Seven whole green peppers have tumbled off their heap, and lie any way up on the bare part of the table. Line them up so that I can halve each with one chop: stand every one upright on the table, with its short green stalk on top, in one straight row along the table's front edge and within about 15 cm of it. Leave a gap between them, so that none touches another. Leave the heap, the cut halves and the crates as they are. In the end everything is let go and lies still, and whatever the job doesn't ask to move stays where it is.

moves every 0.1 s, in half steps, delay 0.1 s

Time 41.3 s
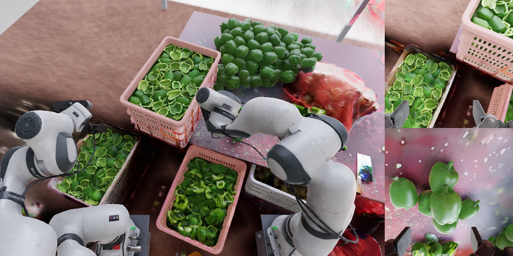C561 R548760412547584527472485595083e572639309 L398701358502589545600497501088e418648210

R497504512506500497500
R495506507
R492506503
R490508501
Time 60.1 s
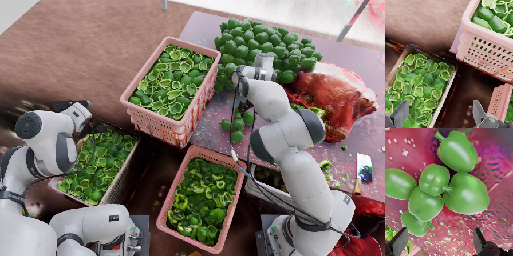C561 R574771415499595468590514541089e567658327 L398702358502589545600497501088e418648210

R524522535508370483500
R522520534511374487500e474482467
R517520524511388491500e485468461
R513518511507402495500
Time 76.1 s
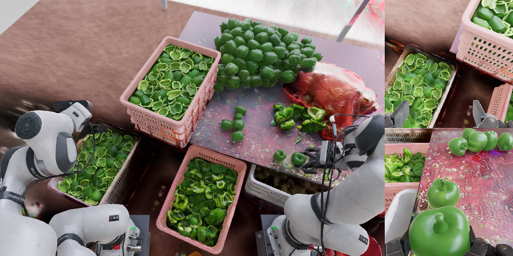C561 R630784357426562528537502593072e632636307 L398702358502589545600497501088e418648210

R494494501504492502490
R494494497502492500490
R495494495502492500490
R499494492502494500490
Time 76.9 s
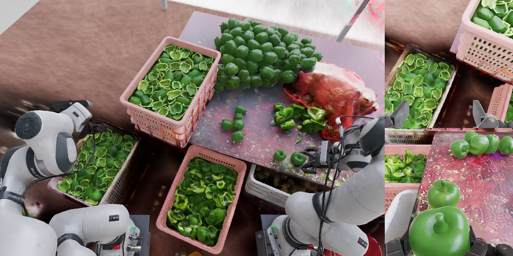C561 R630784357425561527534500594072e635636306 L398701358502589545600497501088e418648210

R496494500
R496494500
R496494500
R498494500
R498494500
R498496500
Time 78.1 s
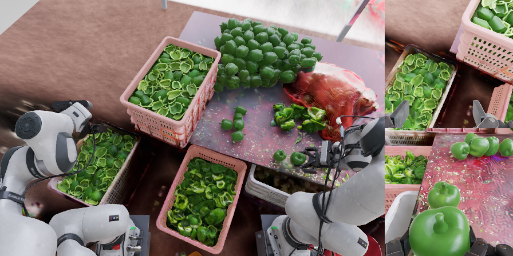C561 R629783357425560527534500594072e636636305 L398701358502589545600497501088e418648210

R502522498
R504534496
R506542497
R504544498e555526491
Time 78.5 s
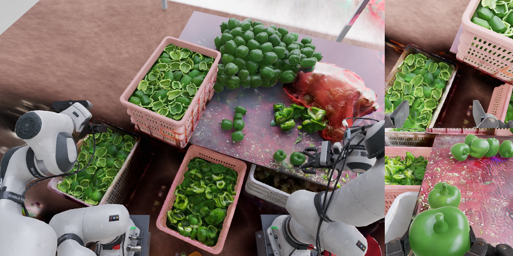C561 R629784357424559528534499594072e638636304 L398701358502589545600497501088e418648210

R502540500e548524494
R502532502
R502526504
R503522506
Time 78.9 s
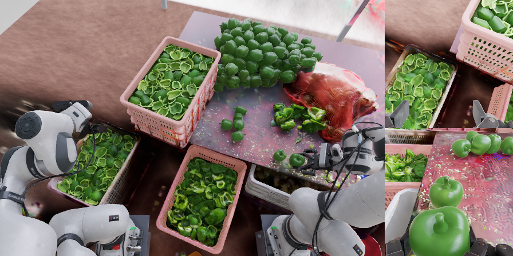C561 R629787356424559528534499594072e643638302 L398701358502589545600497501088e418648210

R503520508
R503520508e526514495
R503518506498500498517e529514491
R503514506500500500517
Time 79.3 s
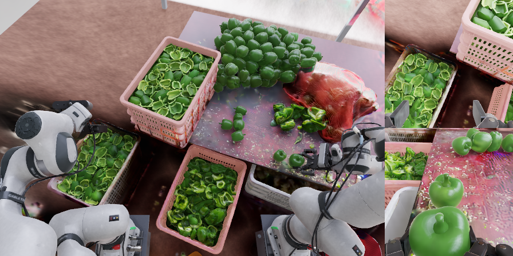C561 R629788356425560527533499594072e645639301 L398701358502589545600497501088e418648210

R504508502500502502517
R504508500500502500511
R508502497
R513494494e515500476
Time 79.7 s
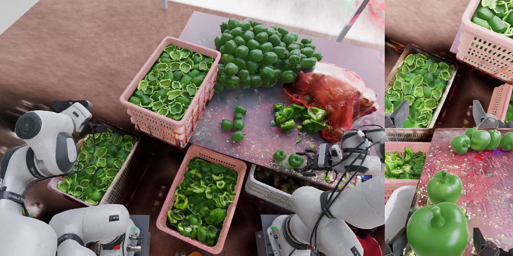C561 R630789356425560528535500594089e648640299 L398701358502589545600497501088e418648210

R527484489e514494466
R540478483
R550464480
R548448478
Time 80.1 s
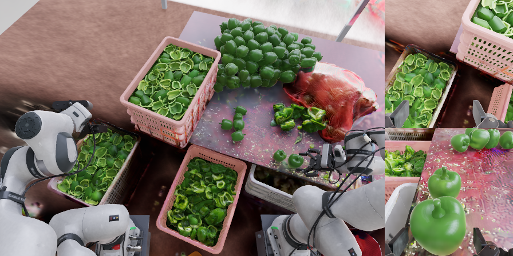C561 R635788355426561528535499594089e649640296 L398701358502589545600497501088e418648210

R542426481
R540410479
R532410480e447452458
R524414481e445454460
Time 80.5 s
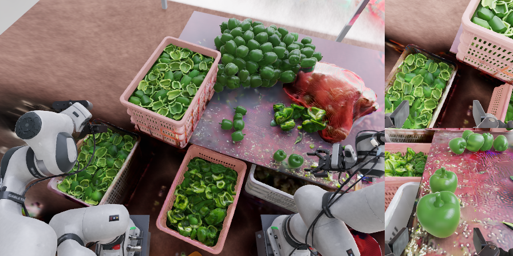C561 R641782353425560529535499594089e648637292 L398701358502589545600497501088e418648210

R490436497497498490500
R457456513494498485500
R413472534491496475500
R385484548490498465500
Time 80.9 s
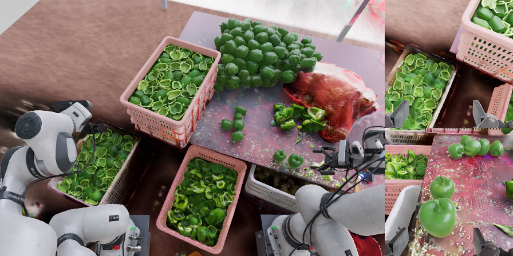C561 R643774355427562528535499594089e641633289 L398701358502589545600497501088e418648210

R370490556489498457500
R363490554490500453500
R369490550490500451500
R375490547492500451500
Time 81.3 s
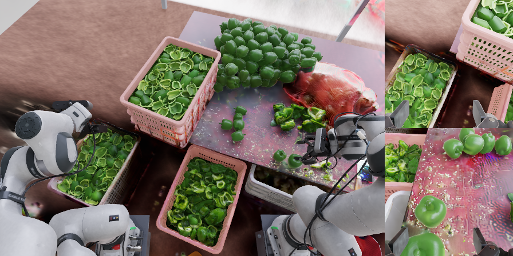C561 R621774368440577523532497595089e625627293 L398701358502589545600497501088e418648210

R383492546492502451500
R385492548494502450500
R387494552494502452500
R388496554494500452500
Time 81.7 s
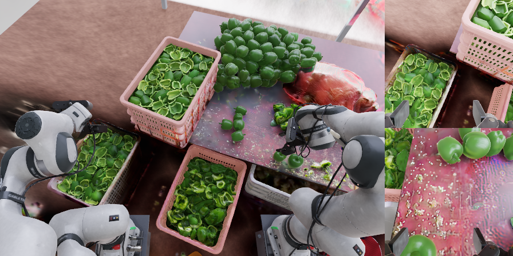C561 R604774377457588519530494595089e612625294 L398701358502589545600497501088e418648210

R399498550495500456500
R424500541498502468500
R431502542499502476500
R450506536500502482500
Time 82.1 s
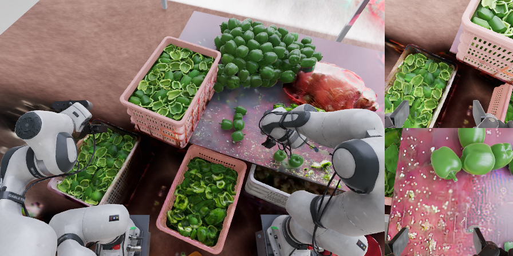C561 R588773384477596516527491596089e607625296 L398701358502589545600497501088e418648210

R443506545497502478494
R450506538498502482494
R425506549497500476500
R406504557496498470500
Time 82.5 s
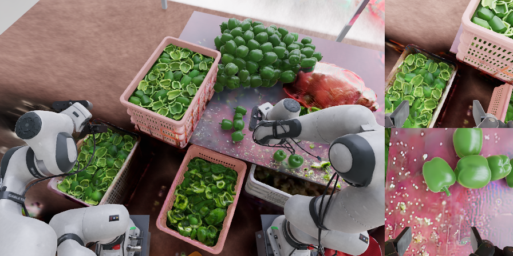C561 R580773390488598516526488596082e606627301 L398701358502589545600497501088e418648210

R389504568496498462500
R380504577495498458500
R379504581495498456500
R391508581495498460500
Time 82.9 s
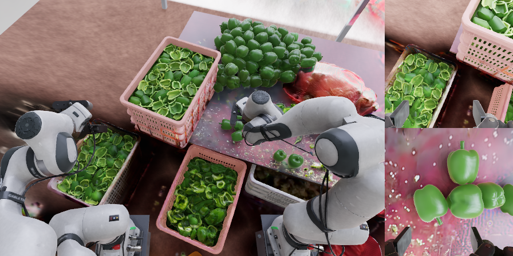C561 R564773398505599514521485597082e600632310 L398701358502589545600497501088e418648210

R401510578496498462500
R427514565496500470500
R446516553497500476500
R470514536498500484500
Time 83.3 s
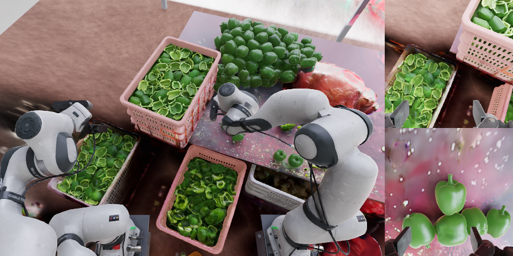C561 R547773408522597513517483597082e591640320 L398701358502589545600497501088e418648210

R488510522499500488500
R499506510497500492500
R502502502497500494500
R502500498499500494500
